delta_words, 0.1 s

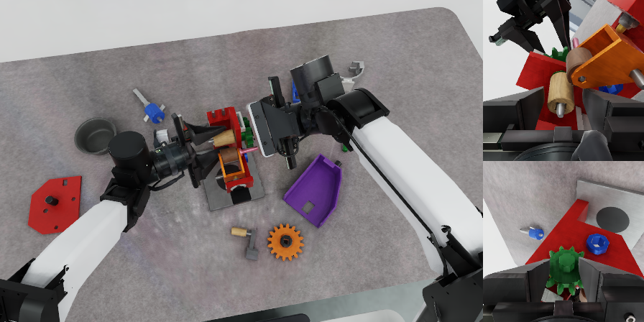R 29 558 304, -61 75 26, 22 47 -85, 34. L -39 569 286, 88 13 46, 13 87 -48, 44. Camera 748, 0 92 39, 100 0 0

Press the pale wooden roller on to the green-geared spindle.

R right 11 up 7 near 5 cw 1 tipright 1 open 2 L left 12 up 2 near 6 tipaway 0 open 1
